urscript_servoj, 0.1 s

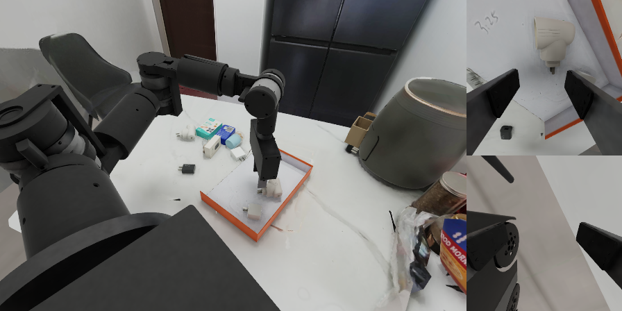R joints 92 -92 73 30 -10 -19 -157, 259 -404 -429, 23 3 -97, 6 -100 -2, 86. L joints -4 53 6 -99 -94 85 -28, 462 335 77, -1 -2 -100, -55 -84 3, 57. Torso joints 479. Base. Head 50 46. Camera 123 60 607, 45 53 -72, 76 -65 0
servoj([1.6043, -1.5974, 1.2670, 0.5255, -0.1659, -0.3380, -2.7463]) # right
rq_move(0) # right
servoj([-0.0757, 0.9168, 0.1064, -1.7244, -1.6452, 1.4877, -0.4848]) # left
rq_move(87) # left
set_torso([0.479])
set_base([0.000, 0.000, 0.0000])
set_head([0.8722, 0.8017])

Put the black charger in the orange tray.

servoj([-0.0041, 0.7524, 0.0514, -1.7886, -1.6150, 1.4870, -0.3469]) # left
rq_move(88) # left
set_base([0.000, 0.000, -0.0011])
